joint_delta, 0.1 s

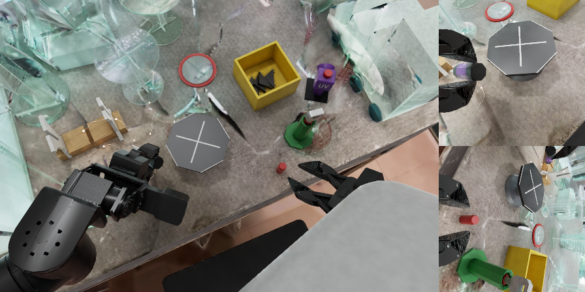R joints 57 -44 2 -142 -24 16 -9, 267 -176 69, 74 36 -56, 44 -90 0, 35. L joints -68 64 -95 -133 -23 31 -49, 409 115 109, 35 -31 -88, -63 62 -47, 27. Camera 171 56 836, 28 -12 -95, -38 -92 0

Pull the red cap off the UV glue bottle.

R500500500500500500500501 L487500466508421460479473
